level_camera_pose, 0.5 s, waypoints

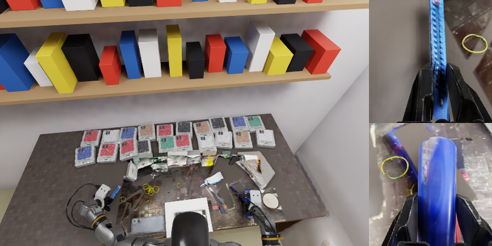R 329 1044 329, 2 80 60, 100 1 -5, 36. L -395 1047 348, 24 83 51, 91 -1 -42, 14. Camera 1079, 0 77 64, 100 0 0
R582761332502580560600501495036 L401762337524583551591499458014

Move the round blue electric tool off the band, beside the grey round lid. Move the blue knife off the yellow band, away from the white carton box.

R583760333502579562600501495020 L401761337524583550591499458000
